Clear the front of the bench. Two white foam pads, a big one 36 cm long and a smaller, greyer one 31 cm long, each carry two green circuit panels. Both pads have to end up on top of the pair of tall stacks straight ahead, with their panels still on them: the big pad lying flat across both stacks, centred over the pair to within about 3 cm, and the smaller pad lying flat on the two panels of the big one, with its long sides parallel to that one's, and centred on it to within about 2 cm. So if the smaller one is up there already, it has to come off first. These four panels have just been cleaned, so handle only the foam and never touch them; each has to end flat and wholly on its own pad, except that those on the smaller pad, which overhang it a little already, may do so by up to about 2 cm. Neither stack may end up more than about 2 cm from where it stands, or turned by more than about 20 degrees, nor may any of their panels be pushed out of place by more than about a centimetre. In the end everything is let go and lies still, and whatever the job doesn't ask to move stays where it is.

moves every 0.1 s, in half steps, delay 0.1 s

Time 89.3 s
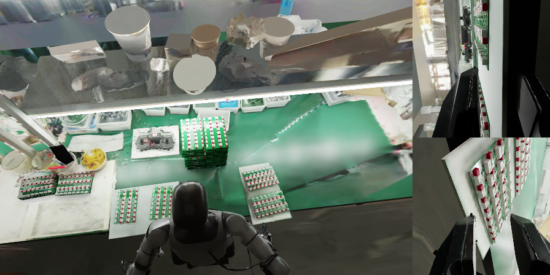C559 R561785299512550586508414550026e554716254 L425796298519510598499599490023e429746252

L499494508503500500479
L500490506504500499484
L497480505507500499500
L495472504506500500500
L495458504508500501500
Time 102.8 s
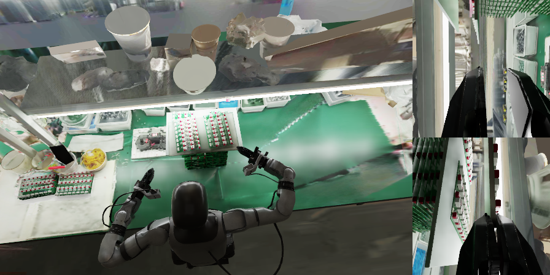C559 R527720371416502554498400500003e567722305 L434737352540501592499600499019e409725265

R494516558497506500497
R503516534497506497497
R506506516
R507496505
R507496505504502499497
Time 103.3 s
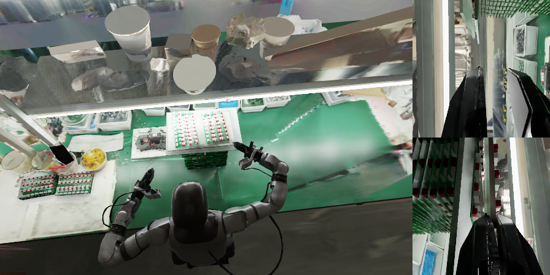C559 R525728379416505554498400505004e563726314 L434737352540501592499600499019e409725265

R507492505
R507492505
R507492505
R507490505
R507490505
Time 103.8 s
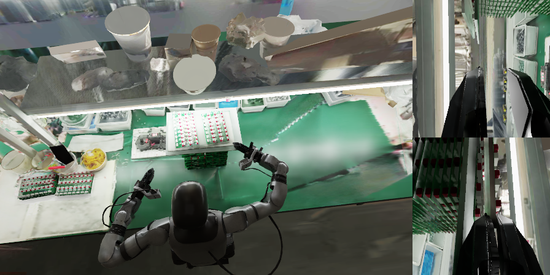C559 R525728379416504554498400504004e562727314 L434737352540501592499600499019e409725265

R505490506
R505490506
R505490506
R505490503
R503492503
R503492503
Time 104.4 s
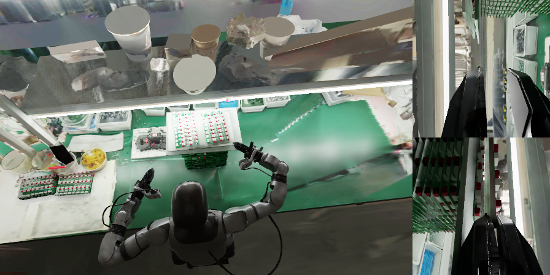C559 R525728379416505554497400504004e562727315 L434737352540501592499600499019e409725265

R503494503
R503494503
R501496502
R501496502
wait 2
R501492502503502503497
R501488502505502506497
R505488506505500506497
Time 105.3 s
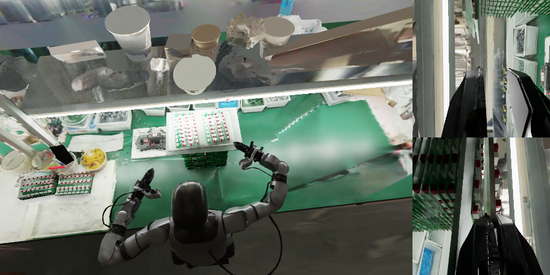C559 R526727380417505555497400504004e562727315 L434737352540501592499600499019e409725265

R505488509505496506497
R508490512504496507497
R505502509
R500510503497496500497
R493512495497494497497
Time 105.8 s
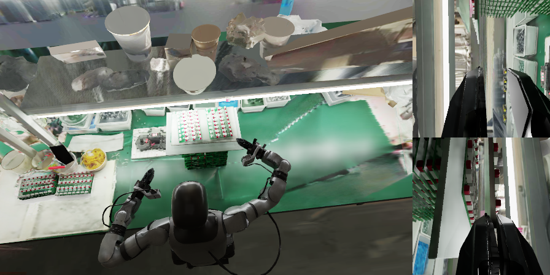C559 R529726384418502557499400502004e560726319 L434737352540501592499600499019e409725265

R491508492497494497497
R489504494499494498497
R489500494
R489500494
R489500494
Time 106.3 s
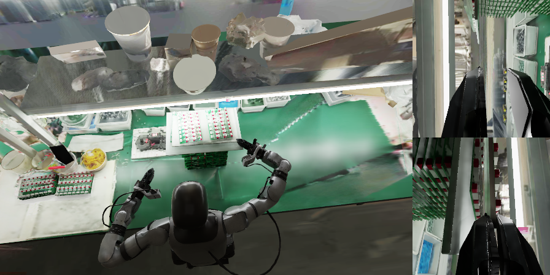C559 R530727384418504557497400504004e559726320 L434737352540501592499600499019e409725265

R489500494
R490500495
R493500495
R495500497
hold
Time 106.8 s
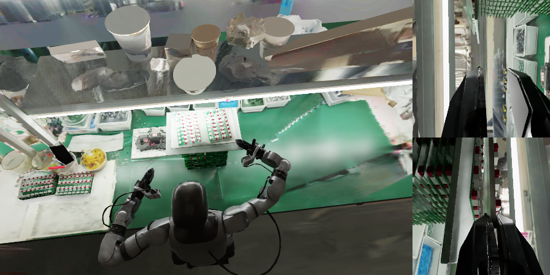C559 R528727383417505555496400503004e559726320 L434737352540501592499600499019e409725265

hold
hold
hold
hold
R500498500497502497514
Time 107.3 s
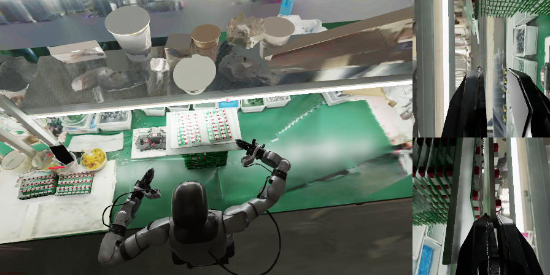C559 R528728383416505555497400503004e559726320 L434737352540501592499600499019e409725265

R500498500495504494505
R500498497494508490500
R500498497491510487500
R503496495491512487507
R505496493490514488507
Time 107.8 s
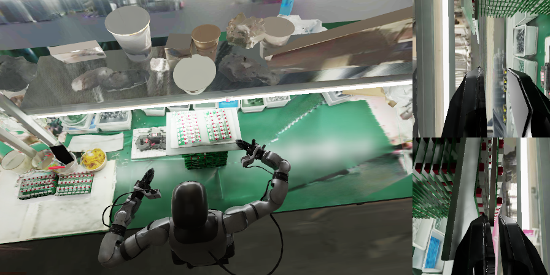C559 R529728382420513559490401508008e563724315 L434737352540501592499600499019e409725265

R514500485492516491506
R520494480496518495500
R529486472501520502500
R534480468507520505500
R528476474510516505500
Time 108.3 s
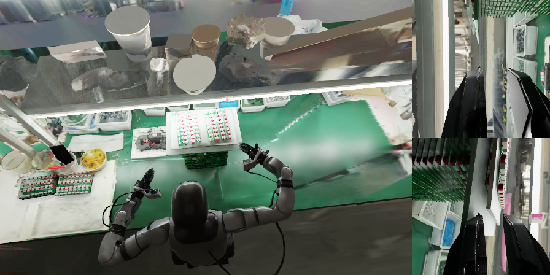C559 R534729377430520568488402516015e567718304 L434737352540501592499600499019e409725265

R520472483512512505500
R531466484516514507500
R547468478516518507500
R567472477515524503500
R575470477514526501500
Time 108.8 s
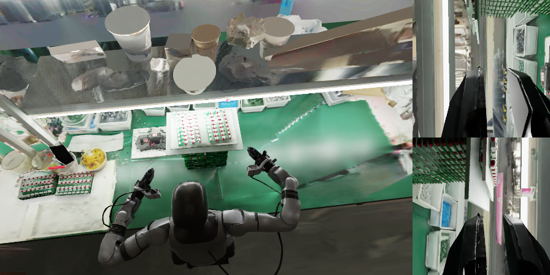C559 R543727372439512578496401512015e569715293 L434737352540501592499600499019e409725265

R567480482510522499500
R555488487507518499500
R532496494503510497500
R517502496499506496500
R509504498
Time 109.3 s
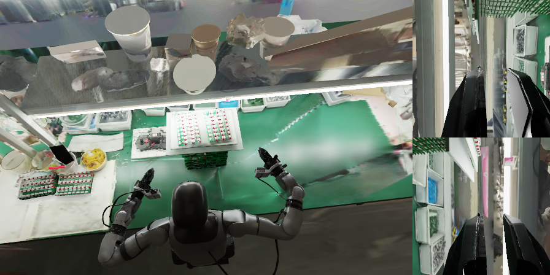C559 R553722369449504586500400504015e569719287 L434737352540501592499600499019e409725265

R509506498
R509506498
R507506499
R504504499
R503504500
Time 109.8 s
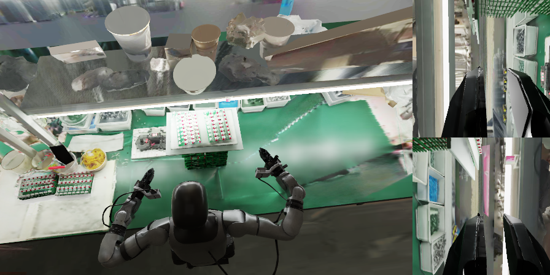C559 R554723369449505586498400505015e569719286 L434737352540501592499600499019e409725265

hold
hold
hold
hold
hold
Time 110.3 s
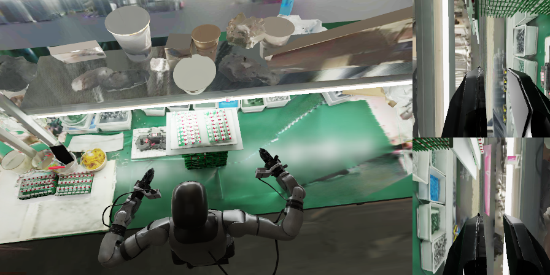C559 R554723369450506586498400505015e569719286 L434737352540501592499600499019e409725265

hold
hold
hold
hold
hold
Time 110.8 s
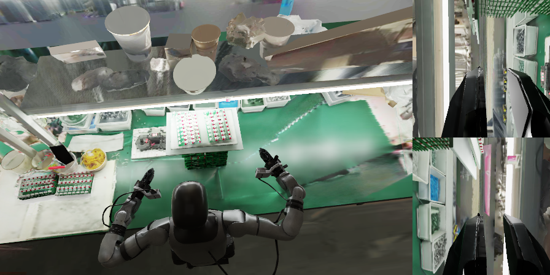C559 R554723369450506586498400505015e569719286 L434737352540501592499600499019e409725265

hold
hold
hold
hold
